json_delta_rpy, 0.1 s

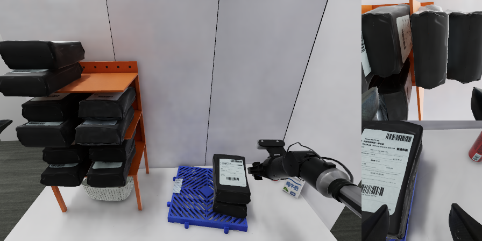R 391 -313 236, 68 -1 -74, -1 -100 1, 55. L 296 373 541, 99 -10 -3, 3 -4 100, 89. Camera -90 -22 683, 89 -2 -45, -3 -100 -1

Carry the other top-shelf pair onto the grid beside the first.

{"left": {"position": {"x": -0.4, "y": 2.3, "z": 1.8}, "rotation": {"roll": -0.3, "pitch": -0.2, "yaw": 0.2}, "grip": 0.90}}
